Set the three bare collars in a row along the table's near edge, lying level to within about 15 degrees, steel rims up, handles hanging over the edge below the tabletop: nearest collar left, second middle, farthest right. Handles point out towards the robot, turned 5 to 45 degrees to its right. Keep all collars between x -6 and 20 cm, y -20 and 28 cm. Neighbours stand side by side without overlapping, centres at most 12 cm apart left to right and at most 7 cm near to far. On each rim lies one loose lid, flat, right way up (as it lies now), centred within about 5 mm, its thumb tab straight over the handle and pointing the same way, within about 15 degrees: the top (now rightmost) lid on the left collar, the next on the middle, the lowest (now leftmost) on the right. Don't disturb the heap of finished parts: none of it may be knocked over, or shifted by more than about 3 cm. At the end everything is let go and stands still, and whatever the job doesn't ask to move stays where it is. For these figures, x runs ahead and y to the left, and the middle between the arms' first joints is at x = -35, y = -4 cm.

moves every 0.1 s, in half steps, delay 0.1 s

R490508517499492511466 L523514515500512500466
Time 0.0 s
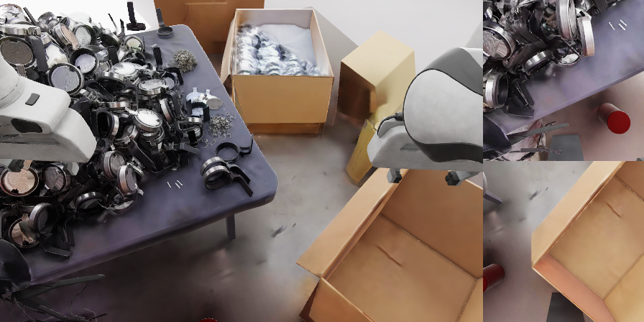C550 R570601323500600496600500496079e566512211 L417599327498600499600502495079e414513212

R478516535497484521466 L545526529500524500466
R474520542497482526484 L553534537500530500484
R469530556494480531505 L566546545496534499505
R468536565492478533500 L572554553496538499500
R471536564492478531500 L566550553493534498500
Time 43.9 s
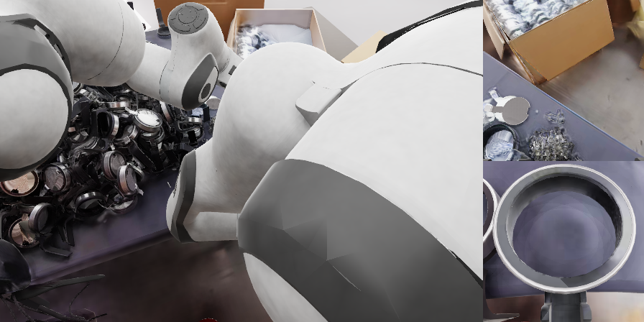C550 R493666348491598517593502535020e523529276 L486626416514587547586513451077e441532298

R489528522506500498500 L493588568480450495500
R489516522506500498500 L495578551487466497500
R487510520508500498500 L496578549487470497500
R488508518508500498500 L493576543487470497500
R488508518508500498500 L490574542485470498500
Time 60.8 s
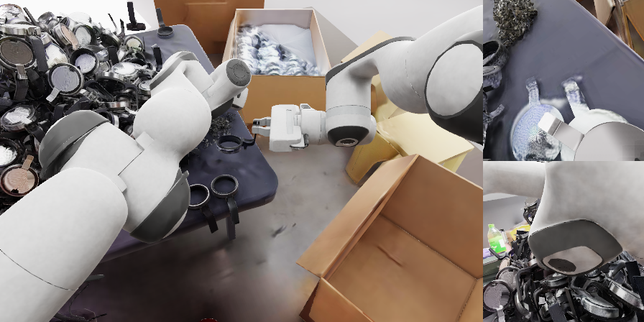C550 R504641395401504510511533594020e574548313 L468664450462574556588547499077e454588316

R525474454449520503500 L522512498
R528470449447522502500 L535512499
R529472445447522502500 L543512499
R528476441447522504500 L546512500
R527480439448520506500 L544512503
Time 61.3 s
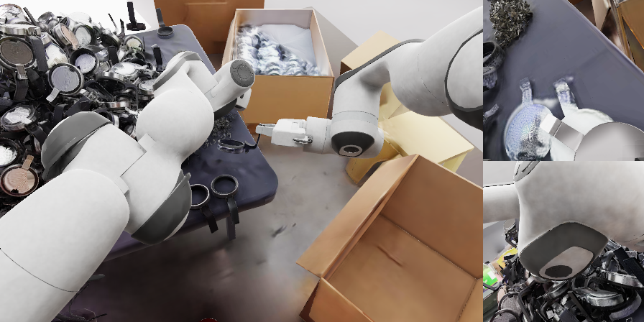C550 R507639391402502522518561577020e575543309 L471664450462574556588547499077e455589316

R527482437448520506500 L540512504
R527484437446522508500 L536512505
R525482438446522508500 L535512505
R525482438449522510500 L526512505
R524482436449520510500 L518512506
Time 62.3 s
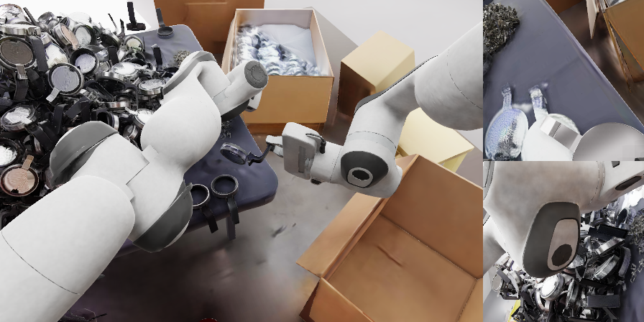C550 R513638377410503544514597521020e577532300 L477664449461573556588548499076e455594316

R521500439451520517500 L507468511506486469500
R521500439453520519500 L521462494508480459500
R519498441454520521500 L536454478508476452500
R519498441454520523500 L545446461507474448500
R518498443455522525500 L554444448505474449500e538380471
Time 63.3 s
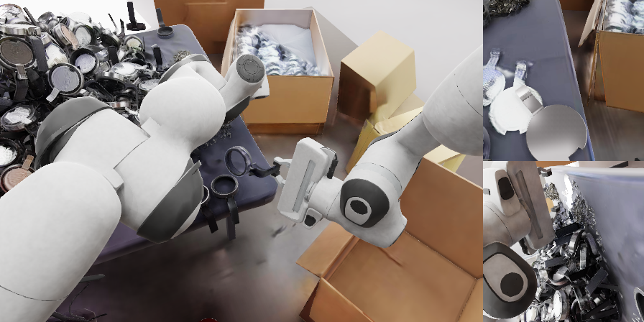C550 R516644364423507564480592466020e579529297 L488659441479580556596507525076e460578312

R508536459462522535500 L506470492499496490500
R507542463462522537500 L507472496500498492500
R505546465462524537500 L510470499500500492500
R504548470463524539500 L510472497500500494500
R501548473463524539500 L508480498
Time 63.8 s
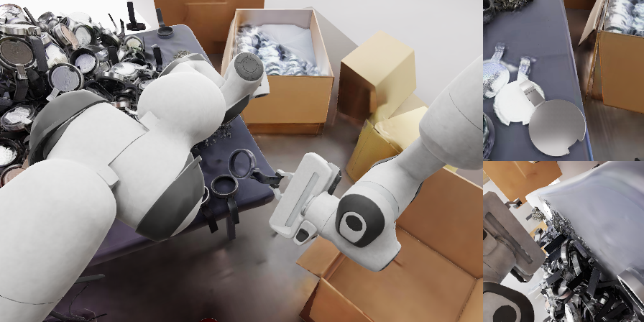C550 R517650360431507572457575451020e582533300 L488657440481581556596503528076e461574311

R500548475465524540500 L503490497
R498546478465524540500
R498546484468522542500 L498504501
R497546488468522542500 L499504502
R497548495470524543500
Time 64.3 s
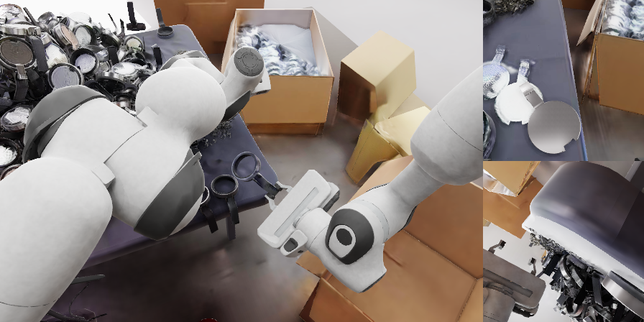C550 R516658357440508579434550445020e586542306 L489655439482581555596502528076e461572310

R496550499470524543500
R498552499471524545500 L501500504
R499554498471524545500e557590526
R501554498473524545500e563594520
R503552497475524544500
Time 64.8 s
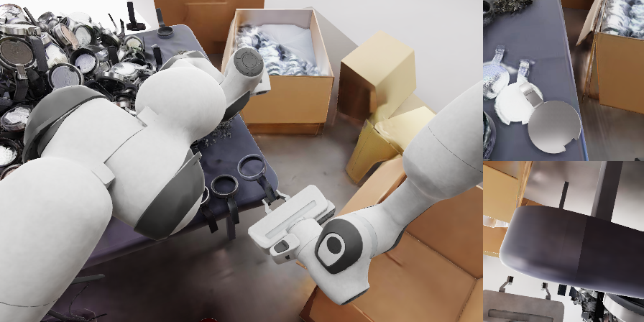C550 R515667358450508586416517449020e592554312 L489655439482581555596502527076e461572310

R503540495482520534500
R498536494489512522500
R494530491493506512500
R492524492496502507500e520540505
R492518492e519534501
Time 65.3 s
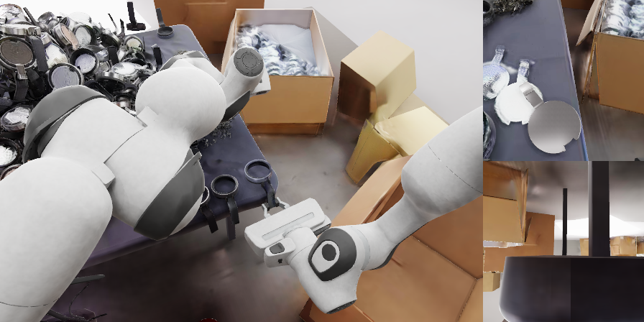C550 R516674358456508589410502456020e598565314 L489655439482581555596502527076e461572310

R491516490
R491516488
R488518487
R488516487
R490512486 L499502502
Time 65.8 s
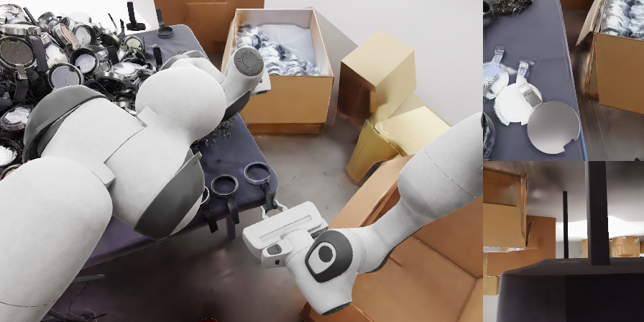C550 R515677358457509590410499457020e599569315 L489655439482581556596502527076e461572310

R492506486e516522498 L499504502
R493504488e516518498 L499504502
R494500487503496497500
R495500489
R498498492
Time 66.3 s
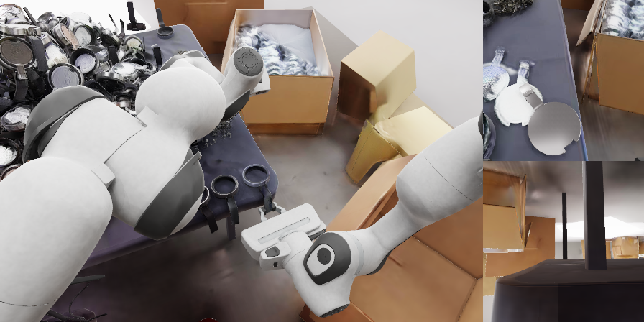C550 R514678357457509590410500457020e600571315 L488655439482581556596502527076e461572310

R498498494
R499498496
hold
hold
hold
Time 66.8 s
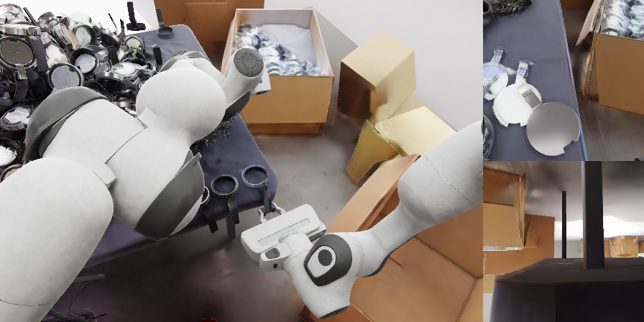C550 R514678357457508590410501456020e601573314 L489656440482581556596502527076e461573310

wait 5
R502502499
R502506499
R502508499
R502512499
R502516499
R500518500
R500520500e505526503
R498522501e505528503
R499524504
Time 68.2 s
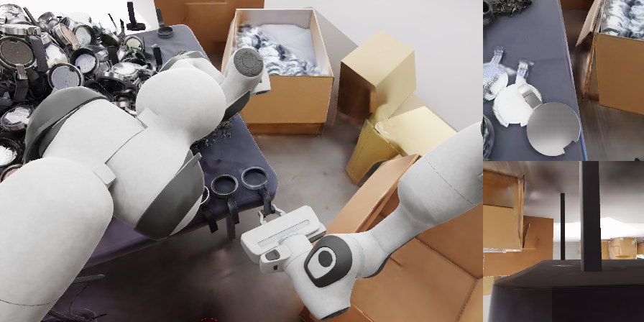C550 R513679355456509589410501456020e601573314 L489656440482581556596502527076e461573310

R502526506
R502526508
R502526508
R500526508
R500528508
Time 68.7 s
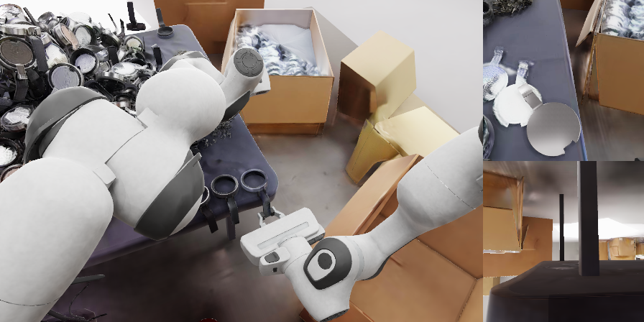C550 R513681355456509589411501455020e602576315 L489655440482581556596502527076e461573310

R500532508
R500534508
R500534508
R500534508
R500534508
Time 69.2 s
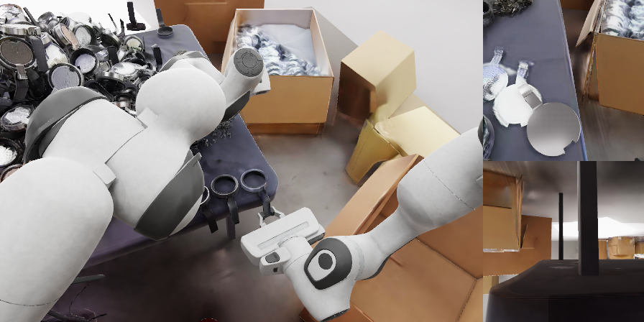C550 R513681355455508589411501455020e602576315 L489655440482581556596502527076e461573310

R500534508
R500500500500500500500
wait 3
R500500500500500500525
R500500500500500500525
R500500500500500500516
hold
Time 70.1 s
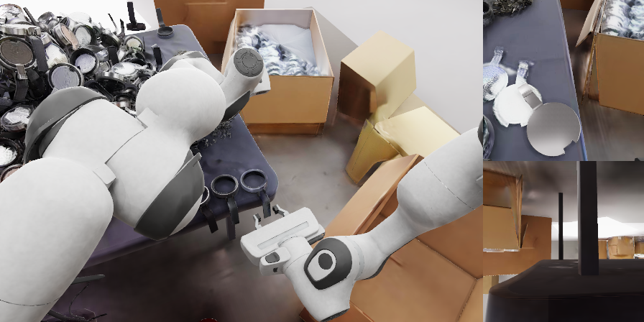C550 R513681355455508589411501455046e602576315 L489655440482581556596502527076e461572310

hold
hold
R514498474 L484500510497508513500
R527494447 L469500523495516528500
R535474439497494495500 L458498536492524539500
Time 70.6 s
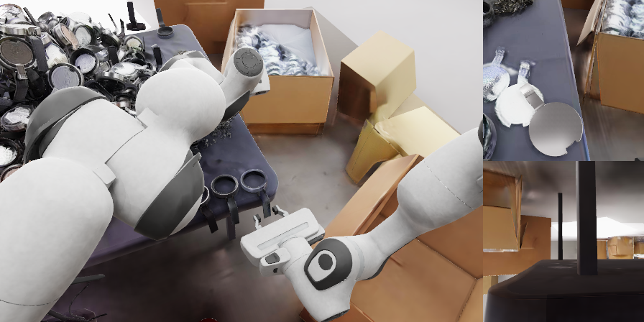C550 R513681353454509588411501454045e603574314 L487656440480581555596507525076e461573311

R541454444492490492500 L455498547493530545500
R537422467488482487500 L458500551495530545500
R530398488485472481500 L458504553495528543500
R523394502487472481500 L467504546498524538500
R522390506482470480500 L472506543499522533500
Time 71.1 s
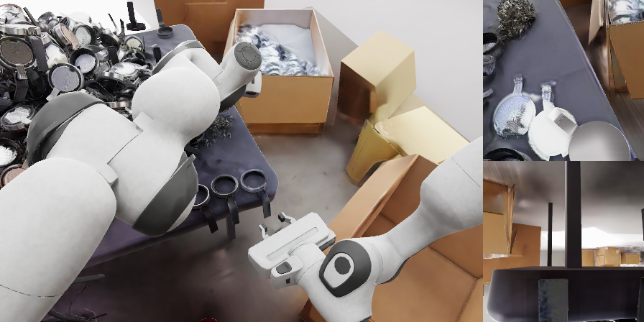C550 R516674346447516583416502446045e607565308 L479655445469579553595529511076e458577313

R520392505478472479500 L475508540498522532500
R518402504478476479500 L476508535500520529500
R519400503478478479500 L484514531502516522500
R519400501477478477500 L491522527503512518500
R518406499480482478500 L494524524504508514500
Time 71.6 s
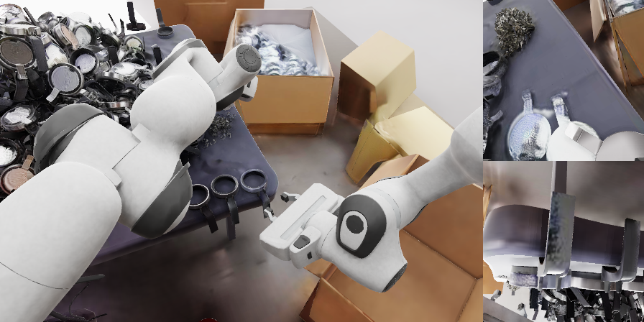C550 R517656348434531568429504429045e599536295 L475657449463576554590543501076e455585316

R518404499480480478500 L497522519503508510500
R518406497480478480500 L496518518504506507500
R518414497480478480500e356400371 L494514516504506507500
R516438498485488483500e375426397 L493506514504504507500
R513448494488490485500 L493502514503504505500
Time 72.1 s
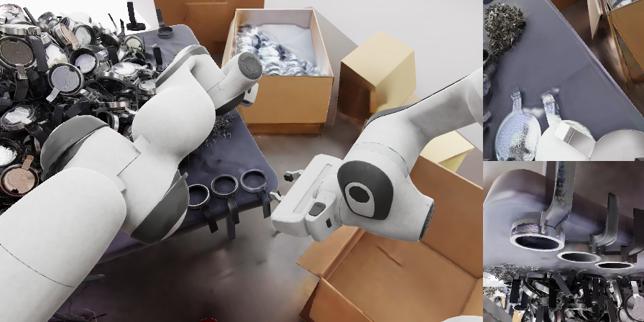C550 R519640350428545553442503419045e584517278 L475662450463575554589545499076e453591317

R508456490490490486500 L493500512503504505500
R508458492489492489500 L493498512503504505500
R507462494489494490500 L490500511503504505500
R504466493492494492500 L490500511503504505500
R502470493492496494500 L490500511503504505500
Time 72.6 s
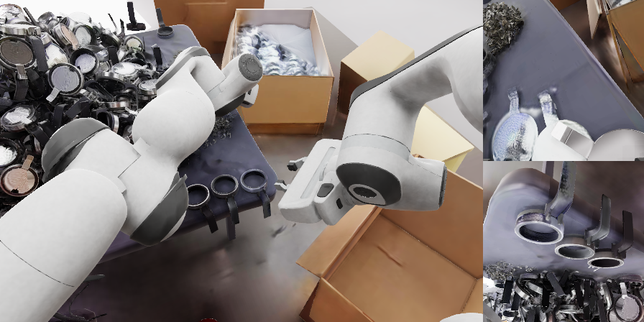C550 R520633350428553545449502414045e568510266 L475662451463575554589546499076e453592317

R500472492492496494500 L490500511503504505500
R498472492493496496500 L492498510503504505500
R496472493493496496500 L494500510
R494474493495496497500 L498500507
R494480493 L501502504
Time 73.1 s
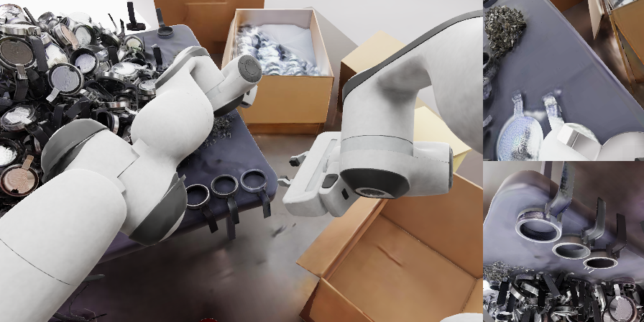C550 R521629350428557540452502412045e558509259 L474662452461573556588548498076e452593317

R494484493
R492486494
R492488494
R492488494
R495490495
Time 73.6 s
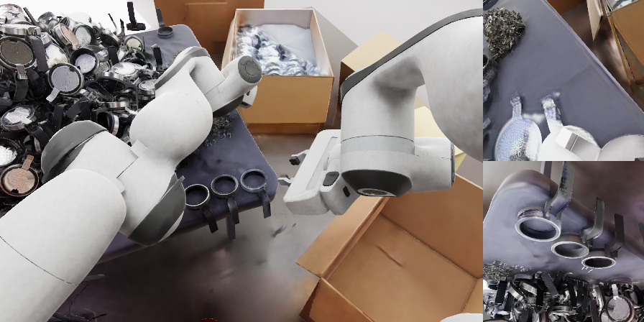C550 R521628350428557539453502412045e555509257 L474663452462573556588548497076e451594318

R497492497
R499494498
hold
hold
hold
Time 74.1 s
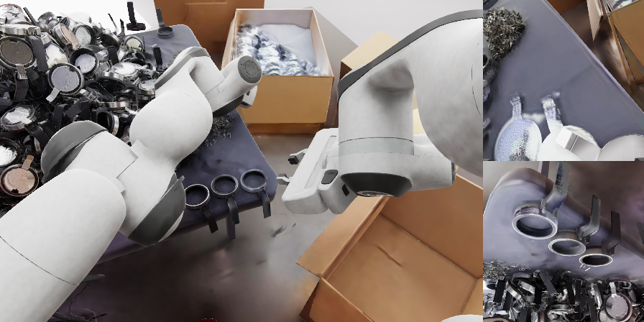C550 R520627349429558539453501412045e551509253 L474663452462573556588548497076e451594318

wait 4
L499504498
L501508498
L503510497
L503514495
L501514496
L501516496
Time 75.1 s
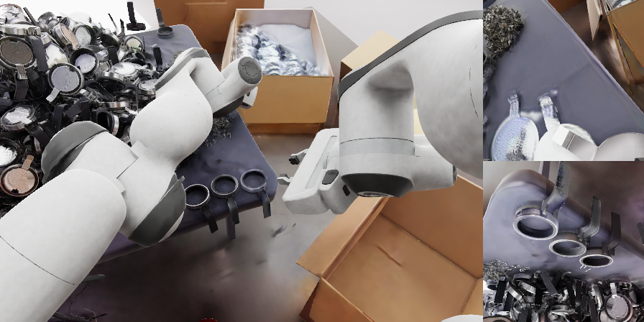C550 R520627349429558539452501412045e551509253 L475664451462574556588547498076e452594317

L501514496
L499514496
L499514496
L499514496
L500514494
